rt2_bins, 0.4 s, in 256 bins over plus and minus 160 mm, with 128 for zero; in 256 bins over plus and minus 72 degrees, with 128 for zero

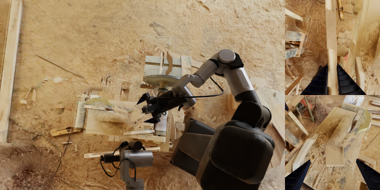R 435 -20 92, 51 60 -62, 76 -65 1, 103. L 427 217 104, 28 19 -94, 54 -84 -1, 20. Camera 397 48 1172, 7 -15 -99, -89 -46 0

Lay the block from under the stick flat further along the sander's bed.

0 125 119 120 126 131 127 0 128 128 128 128 128 128 255
